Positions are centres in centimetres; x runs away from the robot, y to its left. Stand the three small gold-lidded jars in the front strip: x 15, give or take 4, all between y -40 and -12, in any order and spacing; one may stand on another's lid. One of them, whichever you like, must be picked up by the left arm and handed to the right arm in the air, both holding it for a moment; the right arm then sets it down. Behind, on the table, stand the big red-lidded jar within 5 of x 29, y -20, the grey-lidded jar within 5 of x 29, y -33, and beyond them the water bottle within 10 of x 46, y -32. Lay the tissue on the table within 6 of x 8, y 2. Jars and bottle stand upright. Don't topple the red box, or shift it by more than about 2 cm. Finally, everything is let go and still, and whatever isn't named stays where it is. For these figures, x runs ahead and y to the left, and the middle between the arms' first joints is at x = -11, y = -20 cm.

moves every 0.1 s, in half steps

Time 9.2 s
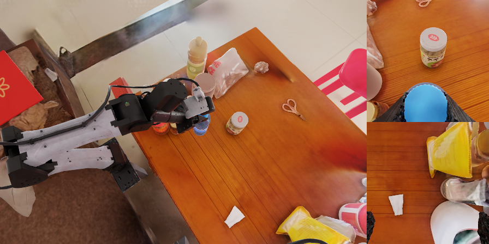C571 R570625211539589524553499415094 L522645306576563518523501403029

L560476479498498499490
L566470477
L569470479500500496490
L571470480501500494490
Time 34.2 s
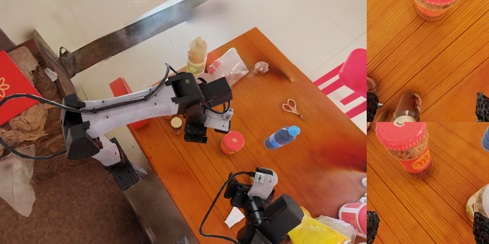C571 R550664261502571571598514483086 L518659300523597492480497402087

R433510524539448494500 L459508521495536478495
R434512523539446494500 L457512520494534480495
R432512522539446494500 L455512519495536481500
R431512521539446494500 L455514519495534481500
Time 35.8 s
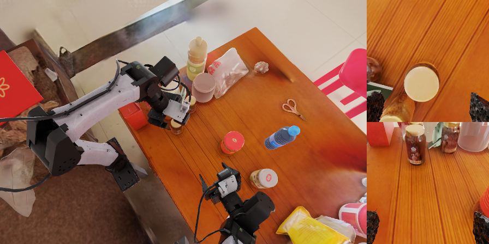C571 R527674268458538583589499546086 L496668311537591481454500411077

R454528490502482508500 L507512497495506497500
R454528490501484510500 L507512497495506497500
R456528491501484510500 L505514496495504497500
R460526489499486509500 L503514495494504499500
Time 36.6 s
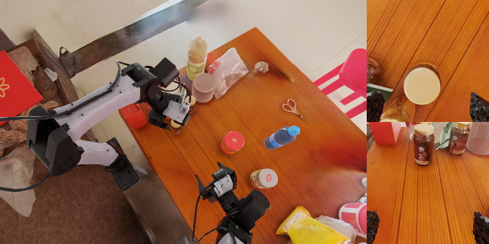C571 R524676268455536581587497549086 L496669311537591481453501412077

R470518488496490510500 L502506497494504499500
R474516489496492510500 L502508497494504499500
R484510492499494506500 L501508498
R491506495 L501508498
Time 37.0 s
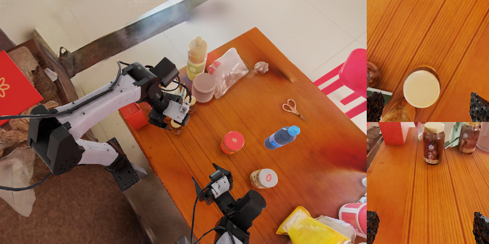C571 R521678267450535579585502552086 L497669310538590479451500413077

R497502498 L498506499
hold
hold
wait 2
L506522506503498499500
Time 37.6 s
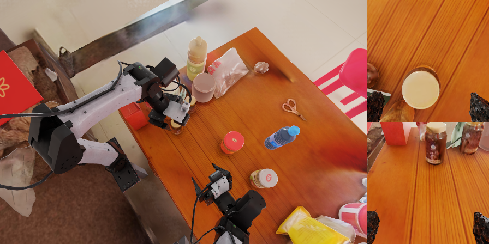C571 R520678267450535579585502553086 L497670310538590478451500413077

L510544514
L511558512
L513558513
L511542512
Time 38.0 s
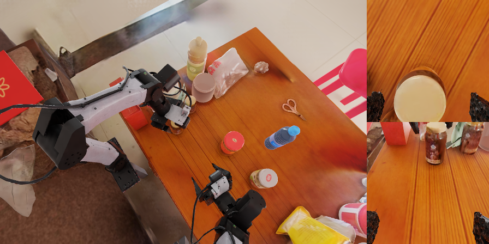C571 R520678267450535579585502553086 L497679310537590477451498413077

L510532511
L508520510504498498500
L505514508
L504508505502498501460
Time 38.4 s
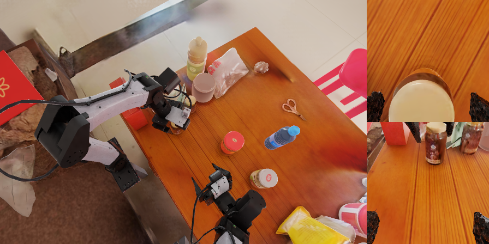C571 R520678267450535579585502553086 L497683311538590478451499413068

L502504504502498501460
L502500504502498501471
L501502503501498503481
L501502503501498503481
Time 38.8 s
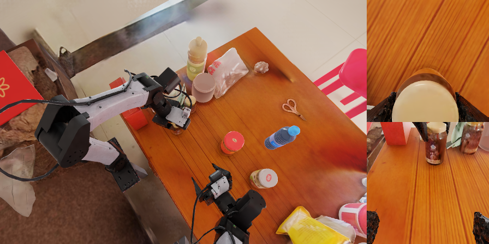C571 R520678267450535579585502553086 L498683311539590478451500413049

L501500503501498503481
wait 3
L500500504
L500500504
L502470504503498499490
L504440505505500496490
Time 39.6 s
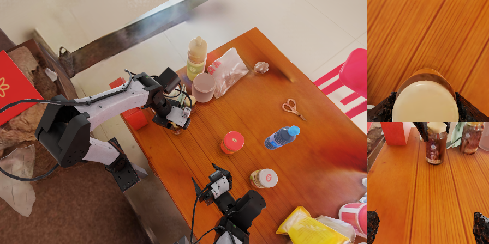C571 R520678267450535579585502553086 L498682312538590479452500412049

L504438505
L512430489503502495490
L515432469503502495490
L521434447502504497490
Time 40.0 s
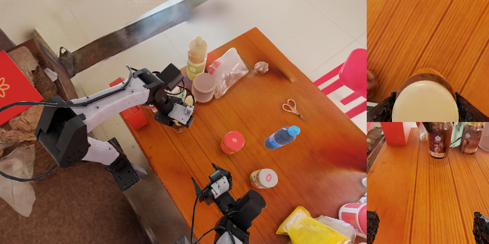C571 R520678267450535579585502553086 L501677311538590479451500413049

L527432437504506493490
L528438432503512495490
L525444433503516495490
L524450435502522497490
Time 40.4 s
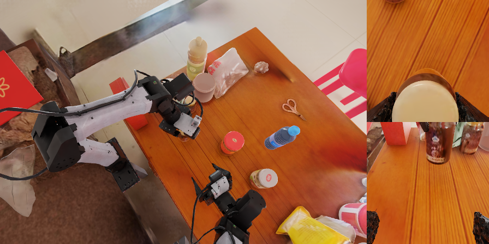C571 R520678267450535579585502553086 L506672300536590475444500417049

L522452434502526497490
L522454434502530497490
L522458434502532497490
R492498521501502498500 L522466434501532498490
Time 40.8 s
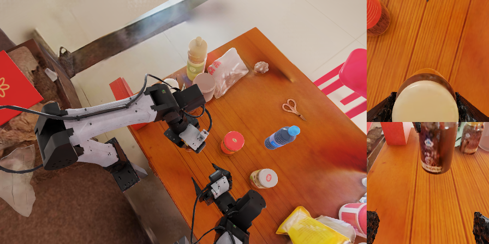C571 R520678267450535579585502553086 L511669289533590470431501428049

R484496542502502497500 L523472437500530500490
R486496541503504495500 L514476455500522500490
R491500544501506498500 L509478466501514498490
R497502543500508500500 L507478474501510498490
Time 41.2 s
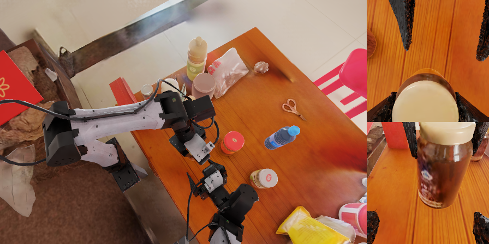C571 R516678272449535578583500555086 L513668282528590466423500436049

R494504543499508502500 L508480472501508498490
R495500542500506500500 L505480480501506498490
R502494539502508501500 L502478489
R505492538503506499500 L502478497
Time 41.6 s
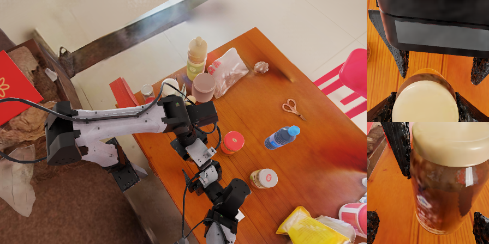C571 R512679275448537577584502555086 L514669279526590465422499438049

R507490537504506500500 L501478498
R511488535506506499500 L502478497
R509488534506506499500 L502478497
R507488535506504499500 L501480498
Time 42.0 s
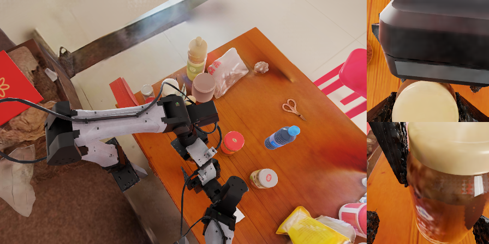C571 R511680277448537577584503555086 L515667279526590466422499438049

R505488534 L498486499
R508490529 L497490498
R512488526504506498500 L497492498
R513488525504506498500 L498492499
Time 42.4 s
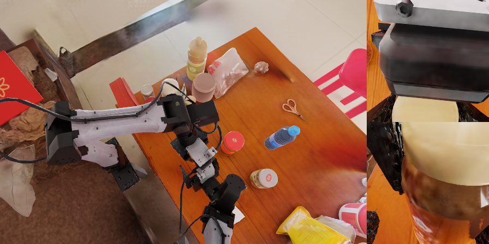C571 R510680278448537577584503555086 L514667279526590466422499438049

R514490523504504498500 L500492500
R512490522504504500500 L500492500
R513490520 L500494500
R511492516
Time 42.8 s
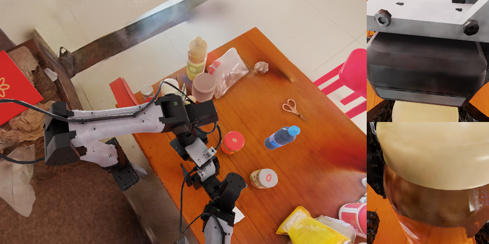C571 R511679279449536578584503554086 L514666279527590466422500438049

R509494512
R506496506
R505498503
hold
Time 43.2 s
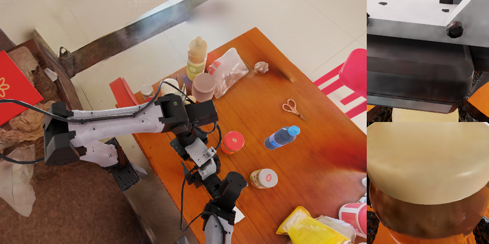C571 R511678281449535579585502553086 L514666279527590466422500438049

hold
hold
R501500498500500500460
R500500500500500500460
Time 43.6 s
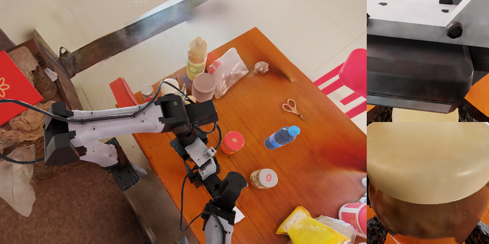C571 R512678281450535579585502553059 L514666279527590466422500438049

R500500500500500500468
R498500499500500500486 L503500502
R498500499500500500486 L504500500
R498500499500500500486 L504500500
L504500500
L503500502
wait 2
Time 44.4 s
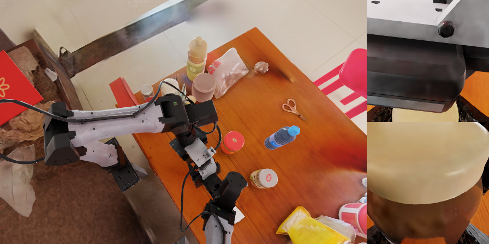C571 R512678281450536579585502553050 L514666278526590466422499438049

L502500501500500500529
L502500501499500502529
L500502500499500502522
L498506499
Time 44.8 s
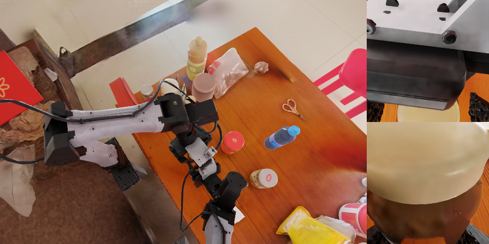C571 R512678281450536579585502552050 L514665279528590466422501438076

L496508500
L496508500
L488486504
L479462511499500506500
L480456513500498504500
L479462515
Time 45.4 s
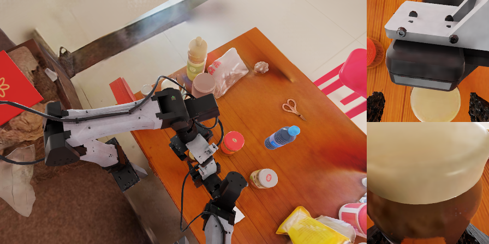C571 R512678281450536579585502552050 L515660280529590467422502437076

R501478506507498497490 L463480526497488508500
R504458512516498493490 L452484539499478509500
R518458504516510493490 L447484554500468507500
R531458496517524492490 L446486556500462507500
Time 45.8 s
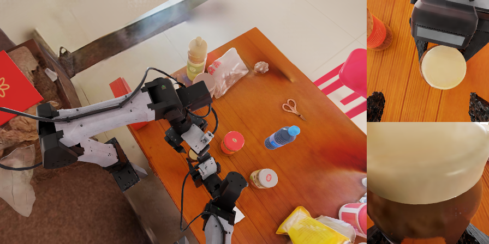C571 R512678281452535580586501551050 L511656288533590471430503429076

R541462483515538491490 L443496559498456511500
R551466475514550492490 L441508557499450513500
R557468476513556494490 L437516555497448517495
R559466480514560497490 L439520554497446517495
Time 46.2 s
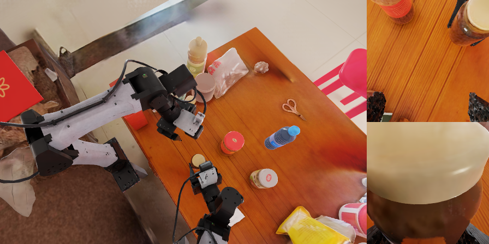C571 R516678275469536588594500533050 L505654298539590480449503414074

R560464483514562497490 L440522555497444517495
R559464485517562496490 L441524553498444515500
R554464484517562496490 L445526555498444515500
R550464484517560496490 L448528557499442513500
